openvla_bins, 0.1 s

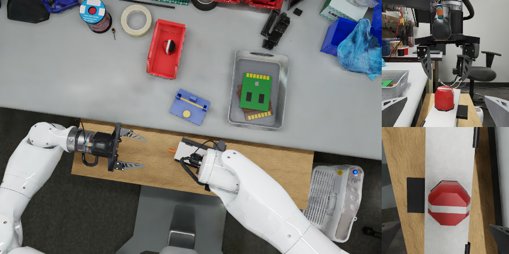R 65 116 897, -1 7 100, 32 -94 7, 74. L -141 80 862, 99 15 -1, -15 99 -6, 67. Camera 1004, 0 -6 -100

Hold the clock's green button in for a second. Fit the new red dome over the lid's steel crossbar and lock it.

139 129 118 128 128 128 248 128 128 128 128 128 128 227
